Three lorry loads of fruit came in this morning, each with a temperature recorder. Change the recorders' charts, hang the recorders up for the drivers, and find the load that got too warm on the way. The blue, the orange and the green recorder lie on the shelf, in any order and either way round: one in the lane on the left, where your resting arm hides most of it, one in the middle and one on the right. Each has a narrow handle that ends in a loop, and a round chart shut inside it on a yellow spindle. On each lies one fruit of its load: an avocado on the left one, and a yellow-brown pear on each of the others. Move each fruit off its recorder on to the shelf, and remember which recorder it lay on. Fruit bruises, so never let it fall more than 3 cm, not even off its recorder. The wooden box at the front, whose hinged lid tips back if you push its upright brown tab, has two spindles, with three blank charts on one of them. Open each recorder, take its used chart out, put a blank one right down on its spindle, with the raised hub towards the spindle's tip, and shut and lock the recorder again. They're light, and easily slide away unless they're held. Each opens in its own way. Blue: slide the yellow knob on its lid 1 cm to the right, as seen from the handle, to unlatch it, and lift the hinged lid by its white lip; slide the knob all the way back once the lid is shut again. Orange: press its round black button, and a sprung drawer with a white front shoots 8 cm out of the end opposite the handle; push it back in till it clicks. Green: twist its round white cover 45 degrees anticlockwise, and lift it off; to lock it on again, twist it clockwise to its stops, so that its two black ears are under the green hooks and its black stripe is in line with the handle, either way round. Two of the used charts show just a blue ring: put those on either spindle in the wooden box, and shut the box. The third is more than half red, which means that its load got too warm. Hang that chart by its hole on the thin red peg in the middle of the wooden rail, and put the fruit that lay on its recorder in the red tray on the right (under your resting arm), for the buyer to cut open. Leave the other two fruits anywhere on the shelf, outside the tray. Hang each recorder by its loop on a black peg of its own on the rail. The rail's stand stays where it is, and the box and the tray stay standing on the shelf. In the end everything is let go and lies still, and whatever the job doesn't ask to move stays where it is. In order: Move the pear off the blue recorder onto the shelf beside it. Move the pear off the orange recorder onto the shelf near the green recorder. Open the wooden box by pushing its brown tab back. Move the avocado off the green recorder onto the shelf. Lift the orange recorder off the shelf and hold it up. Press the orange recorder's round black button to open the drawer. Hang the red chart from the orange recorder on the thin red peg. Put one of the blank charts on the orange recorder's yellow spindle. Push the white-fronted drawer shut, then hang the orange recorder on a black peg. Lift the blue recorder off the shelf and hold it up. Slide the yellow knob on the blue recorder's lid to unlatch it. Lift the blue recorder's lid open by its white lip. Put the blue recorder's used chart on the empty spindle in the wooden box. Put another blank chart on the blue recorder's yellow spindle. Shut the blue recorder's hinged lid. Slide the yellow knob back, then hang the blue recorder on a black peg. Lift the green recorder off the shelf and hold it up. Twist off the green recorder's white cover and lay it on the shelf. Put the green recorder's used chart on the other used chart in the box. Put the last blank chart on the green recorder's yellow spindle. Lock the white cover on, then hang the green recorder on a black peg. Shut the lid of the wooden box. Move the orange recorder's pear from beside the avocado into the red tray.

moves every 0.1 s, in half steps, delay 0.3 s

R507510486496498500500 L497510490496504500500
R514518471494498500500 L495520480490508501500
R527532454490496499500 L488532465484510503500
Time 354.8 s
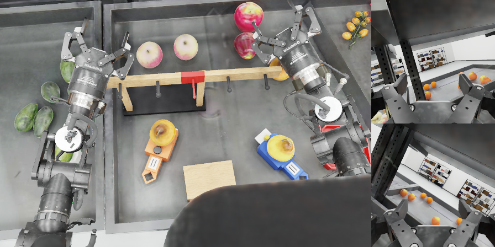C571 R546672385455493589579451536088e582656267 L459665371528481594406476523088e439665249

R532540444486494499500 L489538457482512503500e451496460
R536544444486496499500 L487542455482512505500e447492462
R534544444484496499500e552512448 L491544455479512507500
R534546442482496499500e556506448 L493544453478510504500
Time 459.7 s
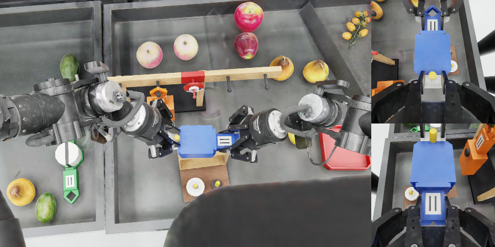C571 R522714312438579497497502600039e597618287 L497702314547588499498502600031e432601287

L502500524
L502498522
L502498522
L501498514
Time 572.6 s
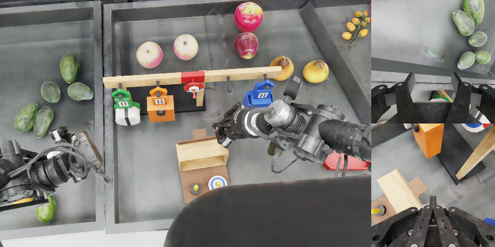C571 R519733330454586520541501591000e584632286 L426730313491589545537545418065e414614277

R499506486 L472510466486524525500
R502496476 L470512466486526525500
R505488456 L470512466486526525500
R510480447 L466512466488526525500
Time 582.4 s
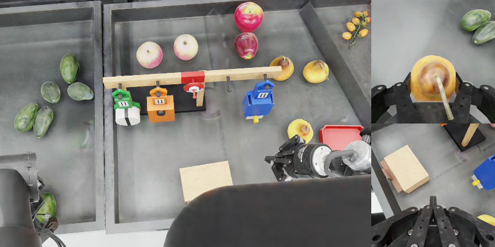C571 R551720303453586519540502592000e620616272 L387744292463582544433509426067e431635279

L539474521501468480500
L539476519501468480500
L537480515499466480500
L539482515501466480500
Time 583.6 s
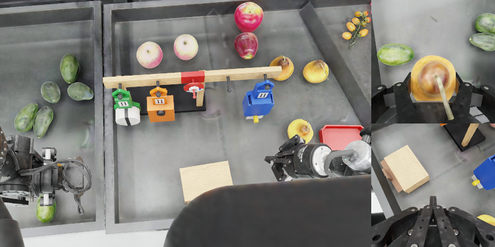C571 R551720303453586519540502592000e620616272 L413735297479596519510521403067e426611285

L540494505499466486500
L540494503499464486500
L540496505499464486500
L540496501497464486500
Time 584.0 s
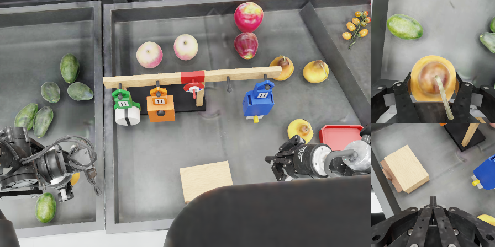C571 R551720303453586519540502592000e620616272 L423734297487598513537517409067e424609284

L540498499497464486500
L540498499497464486500
L538500499495464488500
L540500501495464488500
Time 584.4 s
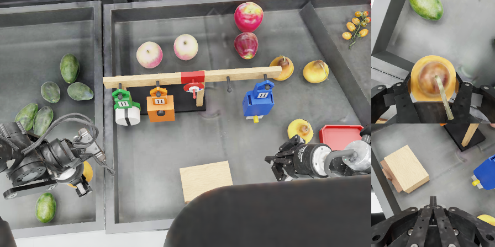C571 R551720303453586519540502592000e620616272 L433733297495599509562510422067e422609283

L540500501495464488500
L540500499495464488500
L540502497495464488500e487518491
L540502497493464487500e487520489
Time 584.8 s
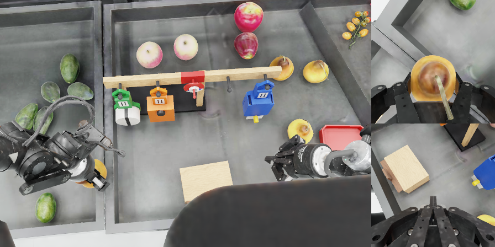C571 R551720303453586519540502592000e620616272 L442733297504600505581500441067e420611282

L540502495491464487500
L540502497491464487500
L542502497491466489500
L544504497491466489500
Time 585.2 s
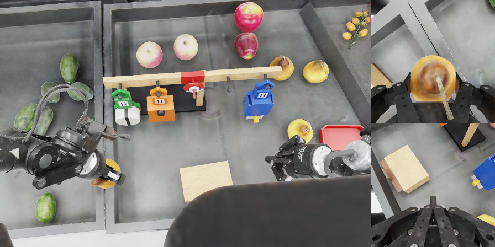C571 R551720303453586519540502592000e620616272 L452733297513599503593489465067e419614280

L546504497491466487500
L544504495491464487500
L544502495489464489500
L544502495487466489500
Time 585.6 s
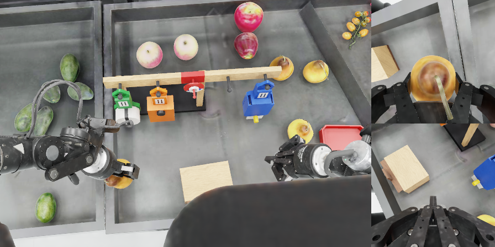C571 R551720303453586519540502592000e620616272 L462733297521598500597479492067e419617280

L544502499489466489500
L544504497487466489500
L546504495487466487500
L546504497487466489500
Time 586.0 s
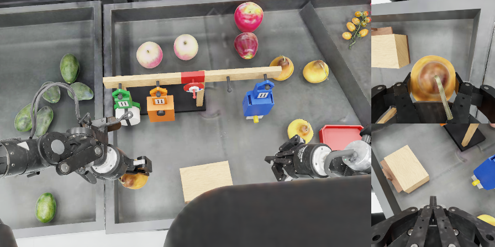C571 R551720303453586519540502592000e620616272 L471733297529596500594471520067e420621279

L544504495485468489500
L546502497485468489500
L544504497483466489500
L546502497483466489500
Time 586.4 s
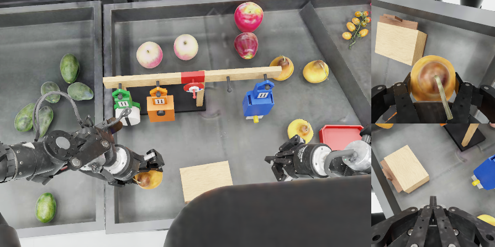C571 R551720303453586519540502592000e620616272 L481733297538592498583467546067e421626279

L544504497483468489500
L546502495483468489500
L544504495483468491500
L546502495481468489500
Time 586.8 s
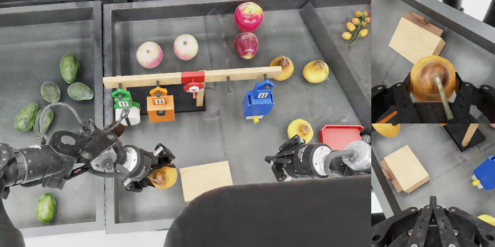C571 R551720303453586519540502592000e620616272 L491733297546589498565468569067e423631278

L546502497481468489500
L544504497481468491500
L546504495481468491500
L546502495481468489500
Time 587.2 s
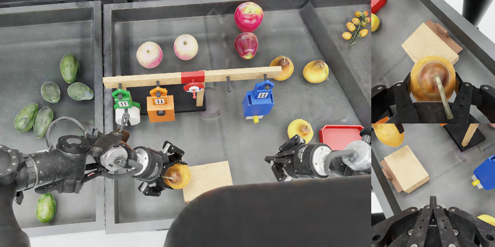C571 R551720303453586519540502592000e620616272 L500733298553585499544474586067e425636276

L546502497479470488500
L544504497479470488500
L544502497479468488500
L542502497479470490500
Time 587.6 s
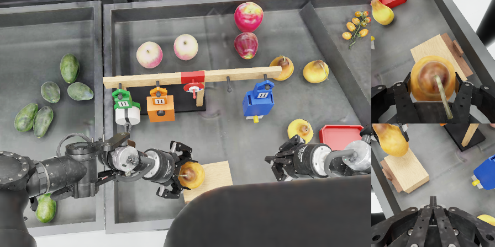C571 R551720303453586519540502592000e620616272 L509733298559581500520485597067e428642274

L526502498488482495500
L520510497492488495500
L518518497492488495500
L518516497492490495500
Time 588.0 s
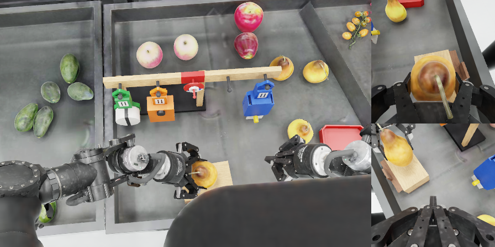C571 R551720303453586519540502592000e620616272 L516734298564577502500497600067e431646272

L510514499496494496500
L504514498
L502516498
L502514498
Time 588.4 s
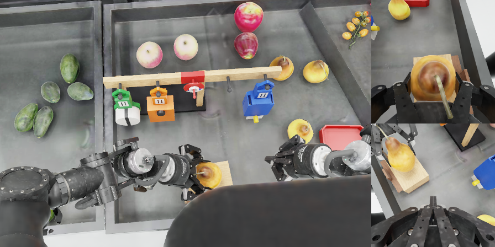C571 R551720303453586519540502592000e620616272 L519737298566575503493502600067e434649270

L502512498
L500510498
L500510498
L500506496
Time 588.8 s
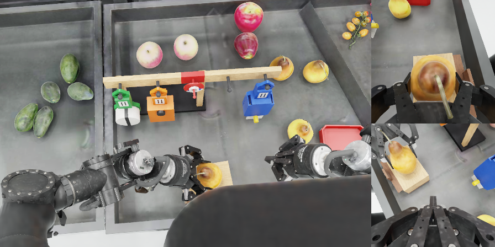C571 R551720303453586519540502592000e620616272 L519740298566575504493502600067e436651269

L502502496
hold
hold
hold
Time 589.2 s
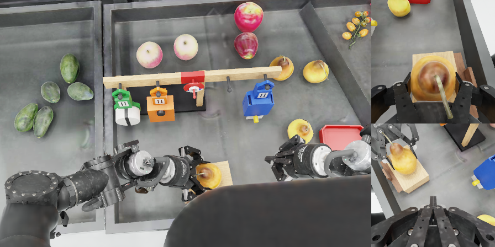C571 R551720303453586519540502592000e620616272 L519741298566575504493502600067e437651269

hold
R500500500500500500540 L500500498500502500521
R500500500500500500540 L500500498500502500521
R500500500500500500540 L500500500500500500514
R500500500500500500540
R500500500500500500540
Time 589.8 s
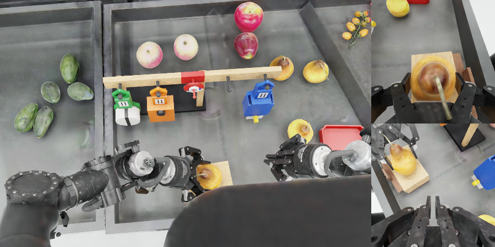C571 R551720303453586519540502592030e620616272 L519741298566575503494502600084e437651269

R500500500500500500531
R500500500500500500515
R500500500500500500505
hold
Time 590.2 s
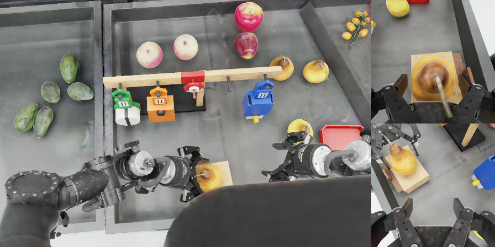C571 R551720303453586519540502592083e620616272 L519741298566575503494502600087e437651269

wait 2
L496494502
L492490501
L476474500
L464460499
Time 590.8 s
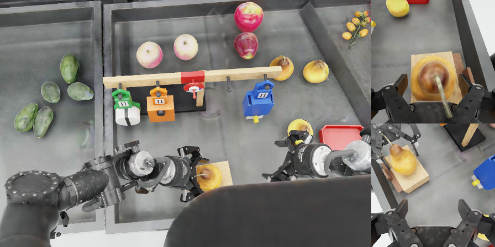C571 R551720303453586519540502592087e620616272 L519741298566575503494502600087e435651269

L448456502
L442456504
L448464504
R488504495500496502500 L444472504
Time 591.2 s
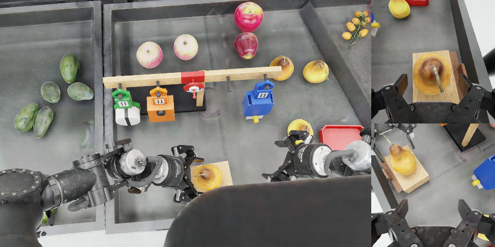C571 R551720303453586519540502592087e620616272 L513734297566575503494502600087e428647269

R476508492502492504500 L434476501
R471512488502492504500 L426478503
R483510489 L456486503
R467516486500490506500 L456486503
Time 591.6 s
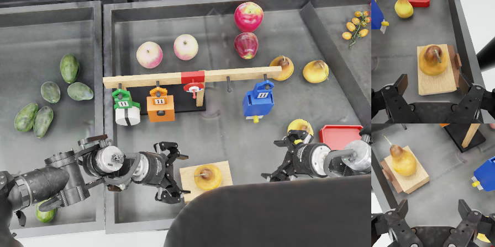C571 R549720304452586519538501593087e619617273 L501728297566575503494502600087e418641267

R445524480501484510500 L446480498
R432530471501482510500 L426480503
R457520479500490506500 L456486503e480468499
R459518481500490506500 L460486503e484468501
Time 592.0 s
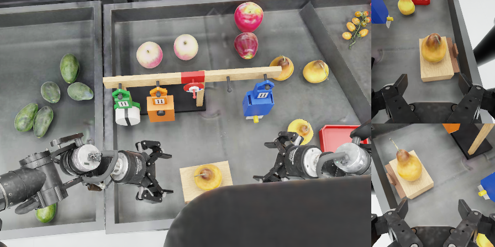C571 R542723302447583516531501595087e616621274 L490725297566575503494502600087e411636265

R455520483501488508500 L456482501
R451520478501488508500 L450486502
R463518481500490506500 L462490499
R471514484500492506500 L470492500
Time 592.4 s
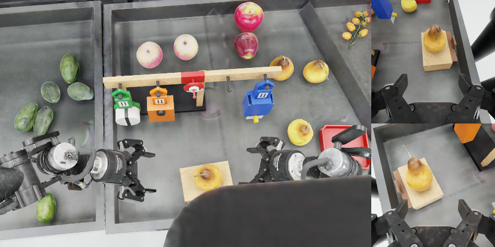C571 R532726299441580513523501597087e611626276 L480721297566575503493502600087e406630263

R481510489500494504500 L478494500
R485510489 L482496501e497480508
R485508489500496502500 L484496501e499478512
R485508489502496502500 L482494505
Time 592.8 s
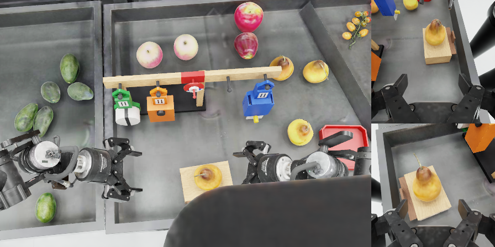C571 R526729297437577510518501598087e607630277 L474720297566575503493502600087e404627262

R485508491500496502500 L484494505
R485508491500496502500 L482496501
R485508491500496502500e494516494 L484496501
R490506493 L488498501
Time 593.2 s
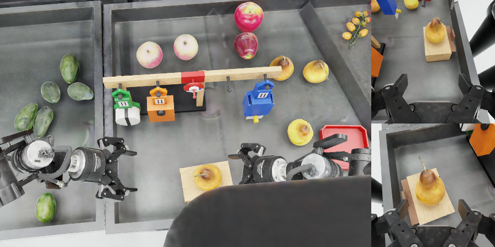C571 R524730295436576509515501599087e606632277 L472719297566575503493502600087e403624262

R496504494 L494500500e503488510
R498502496 Le503490510
R498500496 L500498504
R498500496
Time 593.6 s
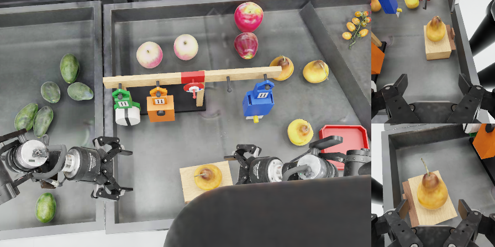C571 R522731295435576508514501599087e605634277 L469718297566575503493502600087e402623262

hold
hold
hold
hold
